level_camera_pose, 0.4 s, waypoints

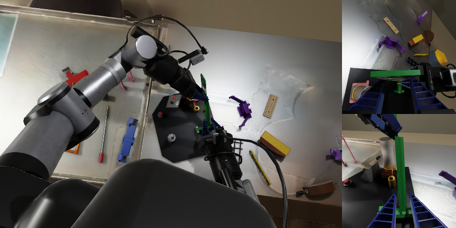R 137 916 206, -22 32 92, 97 0 23, 27. L 115 829 276, 79 56 -24, 18 -60 -78, 44. Camera 973, 0 97 25, 100 0 0
R534729302478532592597500523027 L529707319579556476518440422044

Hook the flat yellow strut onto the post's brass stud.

R539721282478532592597500524028 L530705315577561484520452415000
